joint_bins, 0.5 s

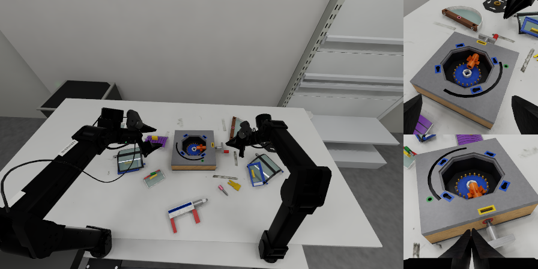R joints 2 110 93 -57 -51 -65, 401 -166 128, 18 78 -60, 97 -24 -4, 0. L joints -8 80 75 -37 40 35, 354 144 215, 43 -73 -54, -86 -51 0, 87. Camera -59 -33 739, 64 -1 -77, 2 -100 3

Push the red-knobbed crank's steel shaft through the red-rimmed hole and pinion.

107 195 174 79 91 40 0 128 128 128 128 128 128 254
